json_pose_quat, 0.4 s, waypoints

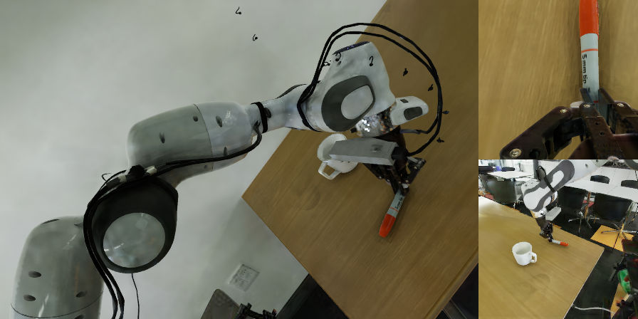R 619 -162 24, -38 4 -92, 10 100 0, 14. Camera 337 -498 605, 28 85 -44, 45 -52 -73
{"arm": {"position": [0.619, -0.162, 0.024], "rotation": [0.197, -0.047, -0.979, -0.012], "gripper": 0.014}}

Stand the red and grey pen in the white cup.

{"arm": {"position": [0.663, -0.114, 0.149], "rotation": [0.050, -0.154, -0.987, -0.009], "gripper": 0.000}}
